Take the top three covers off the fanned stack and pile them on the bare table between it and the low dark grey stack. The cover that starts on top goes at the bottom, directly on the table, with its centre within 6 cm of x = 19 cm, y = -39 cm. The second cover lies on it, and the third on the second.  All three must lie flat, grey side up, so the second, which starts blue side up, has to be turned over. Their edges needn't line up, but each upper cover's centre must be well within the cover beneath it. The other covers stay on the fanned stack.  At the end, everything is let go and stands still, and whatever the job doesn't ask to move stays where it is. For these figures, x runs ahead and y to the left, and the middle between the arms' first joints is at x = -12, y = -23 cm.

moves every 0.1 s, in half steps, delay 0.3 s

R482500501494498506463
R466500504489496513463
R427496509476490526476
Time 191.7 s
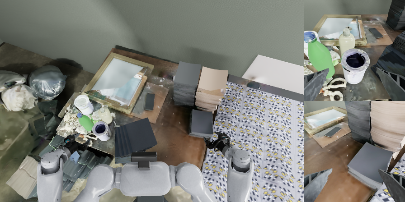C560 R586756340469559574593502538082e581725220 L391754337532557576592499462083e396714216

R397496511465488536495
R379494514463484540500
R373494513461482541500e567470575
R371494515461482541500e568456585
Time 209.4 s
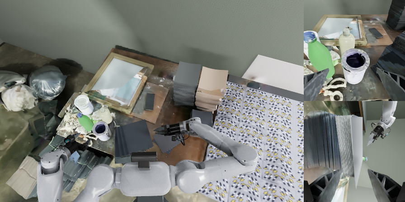C560 R499753343402521495479402499044e606706293 L391754337532557576592499462083e396714216

R458522475496498526500
R465516478497496514500
R477512484496496504500
R490502495498498500476
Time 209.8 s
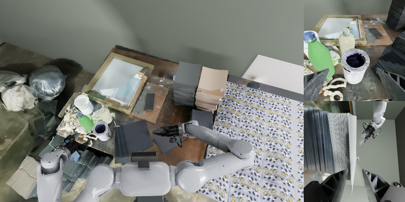C560 R494753342400504496496400498025e605706299 L391754337532557576592499462083e396714216

R496500496500500500476
R498498498500500500489
hold
hold
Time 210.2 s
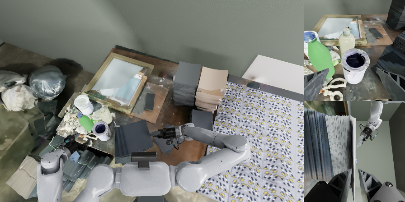C560 R491755340400500494500400500006e602706304 L391754337532557576592499462083e396714216

hold
R500490500
R500482500
R506470502
R512462503
R510474505
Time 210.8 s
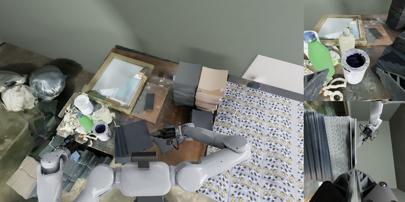C560 R490754339400500494500400501001e603706303 L391754337532557576592499462083e396714216

R504490504
hold
hold
R520498501500508500499
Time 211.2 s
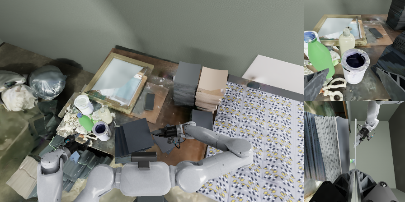C560 R492749340400500494500400500001e605706299 L391754337532557576592499462083e396714216

R538496501500516500499
R580490504500536500499
R614486506500550500499
R638474510504564504499e449624224
R656474511504572502499e414572245
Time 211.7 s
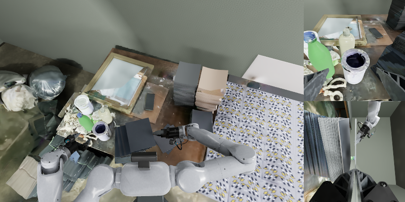C560 R497749339400503501497400501001e606711287 L391754337532557576592499462083e396714216

R664496505500576498499e395520282
R654516501496572496499
R595568493493558487499
R547612487489548479499
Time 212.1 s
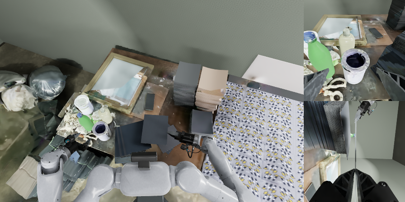C560 R522746341408503539497400500001e599728244 L391754337532557576592499462083e396714216

R507628484485536483499e451494456
R491630485485532485499e468498474
R479634483483528485499
R479634486483530487499
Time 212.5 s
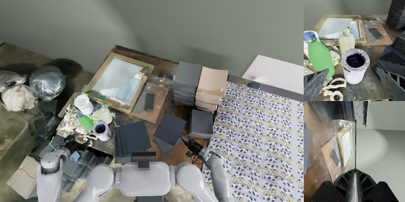C560 R539762340431515571485401507001e581729221 L391754337532557576592499462083e396714216

R483616491489524491499
R486602493492518495499
R494568498496510498499
R496538500e503518510
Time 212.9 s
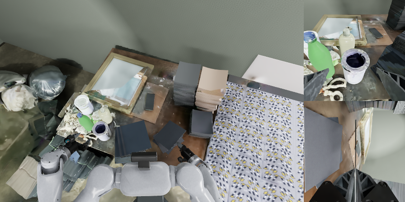C560 R537789337450531581476405522001e575732217 L391754337532557576592499462083e396714216

R500518502500500500540e509508511
R496512500500498500540
R498518504488500499533
R498530504474502496513
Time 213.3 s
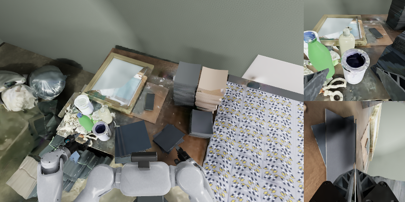C560 R536802337456534583476406525007e573738218 L391754337532557576592499462083e396714216

R493522510470502494500
R493518514468502494500
R495504514482502497500
R497494510
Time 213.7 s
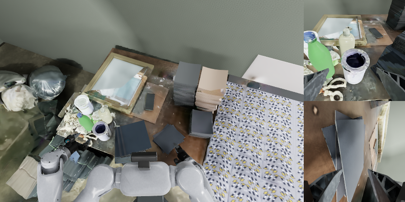C560 R536807337457546578474411538044e574739220 L391754337532557576592499462083e396714216

hold
hold
hold
R513498489
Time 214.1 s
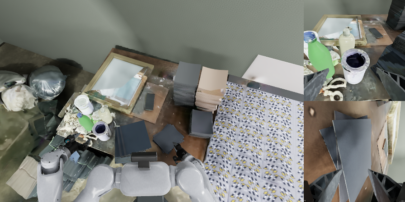C560 R535809338459555573473416548044e576741222 L391754337532557576592499462083e396714216

R524496476
R536480466
R545466463
R542440477
R535424490
R522436498
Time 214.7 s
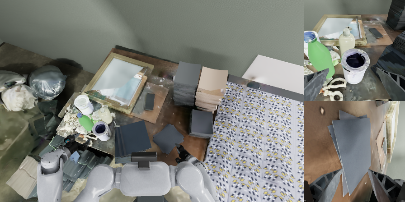C560 R540805334459554573474416547044e576735219 L391754337532557576592499462083e396714216

R516460497
R508484499
R504496498
hold
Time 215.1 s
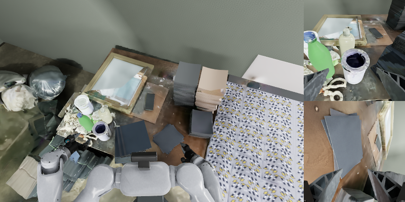C560 R546792333459554573474416548044e575725215 L391754337532557576592499462083e396714216

hold
hold
hold
hold
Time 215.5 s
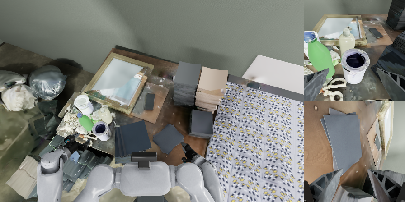C560 R547791333459555573473416548044e575724215 L391754337532557576592499462083e396714216

hold
hold
hold
hold
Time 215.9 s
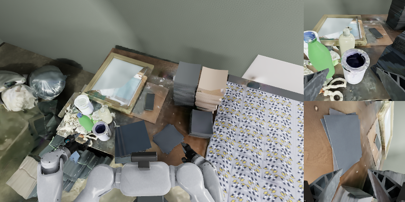C560 R547791333459555573473416548044e575724215 L391754337532557576592499462083e396714216

hold
hold
hold
hold
